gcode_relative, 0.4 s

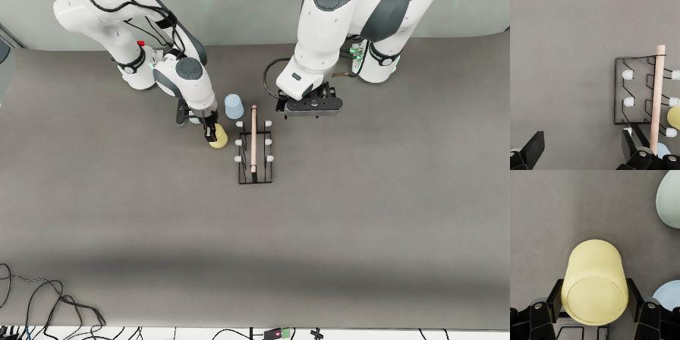R 321 -160 66, 0 1 -100, -100 0 0, 67. L 411 140 315, 2 -1 -100, 2 -100 1, 85. Camera 798 34 936, -34 -4 -94, 0 100 -4

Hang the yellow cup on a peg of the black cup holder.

T1 G91 G1 X-0.3 Y-0.3 Z33.4 A-0.4 B0.1 C0.0 S26.7
T2 G91 G1 X0.0 Y40.8 Z17.0 A-0.2 B-0.2 C0.3 S85.1
